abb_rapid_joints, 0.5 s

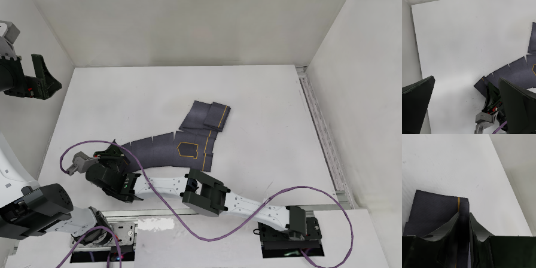R joints 77 166 139 10 51 -39, 297 312 62, 89 41 -19, 40 -49 77, 11. L joints 32 84 112 -68 40 27, 330 400 396, 83 -20 -51, -23 -97 2, 86. Camera -107 2 856, 50 -3 -87, -3 -100 1
T_ROB_R: MoveAbsJ [76.8,165.7,139.0,10.3,50.7,-39.4], vmax, fine, tool0;
T_ROB_R: g_MoveTo 11.4;
T_ROB_L: MoveAbsJ [31.8,84.3,111.6,-67.8,39.8,26.5], vmax, fine, tool0;
T_ROB_L: g_MoveTo 86.2;

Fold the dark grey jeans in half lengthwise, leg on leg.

T_ROB_R: MoveAbsJ [75.2,148.9,121.0,7.3,52.3,-24.0], vmax, fine, tool0;
T_ROB_R: g_MoveTo 0.0;
